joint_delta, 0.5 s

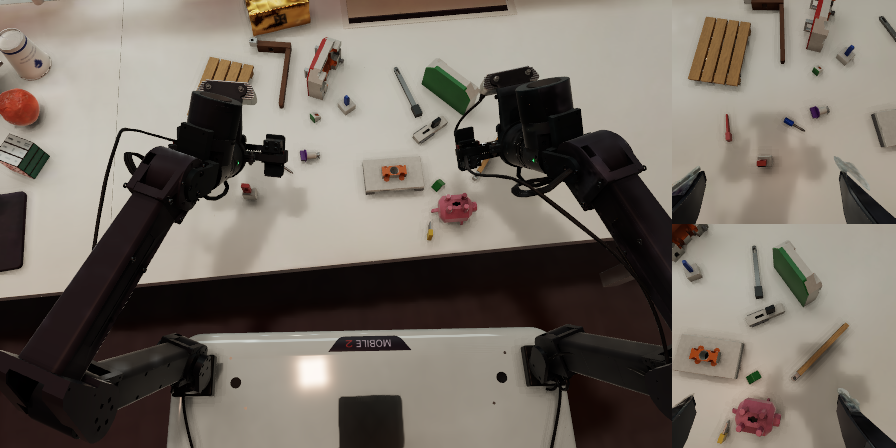R joints 20 75 71 -46 5 6, 345 -200 215, 60 12 -79, 20 -98 1, 87. L joints -23 73 70 -47 -10 -11, 336 198 216, 61 -10 -79, -14 -99 1, 88. Camera -36 55 902, 33 0 -95, -3 -100 -1

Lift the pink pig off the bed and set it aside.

R510535539474502509501 L491531536477494494500
